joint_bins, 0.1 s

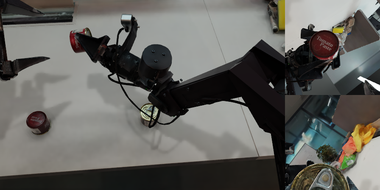R joints 42 120 64 70 -15 60, 393 119 206, 52 83 21, 55 -13 -83, 52. L joints 7 84 77 -47 59 -88, 358 195 254, 38 -82 -43, 82 8 57, 87. Camera -42 9 609, 56 -3 -83, -6 -100 0

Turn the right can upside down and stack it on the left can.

128 128 128 128 128 128 117 128 129 129 127 128 130 254
